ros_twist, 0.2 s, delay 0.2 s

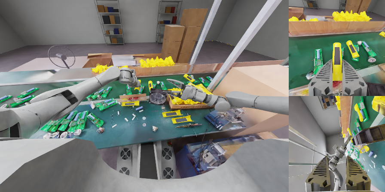R 355 -136 258, 43 90 6, -17 15 -97, 78. L 540 92 111, 66 -13 -74, -10 -99 9, 39. Base. Head 0 44. Camera -117 24 620, 71 0 -70, 0 -100 1

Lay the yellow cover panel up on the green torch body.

right_twist: {linear: {x: 0.000, y: 0.000, z: 0.000}, angular: {x: 0.00, y: 0.00, z: 0.00}}
right_gripper: {position: 0.080}
left_twist: {linear: {x: 0.031, y: 0.008, z: -0.004}, angular: {x: 0.07, y: -0.04, z: -0.01}}
left_gripper: {position: 0.000}
cmd_vel: {linear: {x: 0.000, y: 0.000}, angular: {z: 0.00}}
head: {pan: 0.00, tilt: 0.00}
